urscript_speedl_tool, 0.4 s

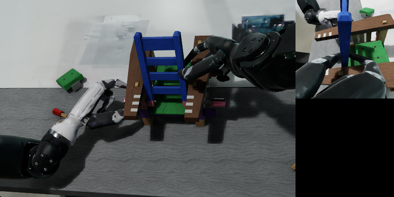R -47 566 513, -84 54 5, 19 21 96, 14, tips 3 93 172, 5 132 183, -7 91 119, -28 92 121, -46 95 119. L -158 645 516, 97 23 -2, 13 -50 86, 27, tips 14 104 164, 16 155 170, 22 103 108, 41 105 108, 58 110 105. Camera 720, -15 77 62, 98 19 0

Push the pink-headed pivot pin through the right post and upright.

speedl(in_tool([0.000, 0.000, 0.000, 0.00, 0.00, 0.00]), a=5) # right
rq_move(255) # right
set_thumb([0.000, 0.000, 0.000]) # right
set_index([0.000, 0.000, 0.000]) # right
set_middle([0.000, 0.000, 0.000]) # right
set_ring([0.000, 0.000, 0.000]) # right
set_little([0.000, 0.000, 0.000]) # right
speedl(in_tool([-0.048, 0.007, -0.069, 0.09, -0.03, -0.13]), a=5) # left
rq_move(166) # left
set_thumb([0.000, 0.000, 0.000]) # left
set_index([0.000, 0.000, 0.000]) # left
set_middle([0.000, 0.000, 0.000]) # left
set_ring([0.000, 0.000, 0.000]) # left
set_little([0.000, 0.000, 0.000]) # left
